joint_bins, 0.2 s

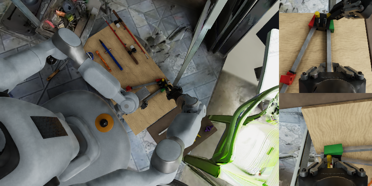R joints -1 77 -92 30 -114 -13 46, 583 -23 198, 8 67 -74, -99 12 0, 12. L joints 17 -73 63 -85 -115 7 -69, 439 -19 193, 35 0 -94, 1 -100 0, 19. Camera 279 -181 1424, 13 17 -98, 81 -58 0

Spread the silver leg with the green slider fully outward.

128 128 128 128 128 128 128 0 129 125 128 137 128 130 135 48
